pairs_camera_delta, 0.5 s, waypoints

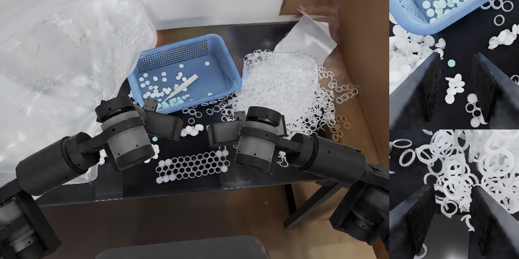R 107 23 928, -3 15 99, 99 -12 5, 29. L -97 -6 872, 9 9 99, 97 22 -11, 26. Camera 868, 0 -43 -90

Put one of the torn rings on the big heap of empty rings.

R: position x=+0 y=+1 z=+1 rotation rx=+0.0 ry=+0.3 rz=+0.5 grip=-10 | L: position x=-6 y=+11 z=+46 rotation rx=-1.0 ry=-0.5 rz=-1.4
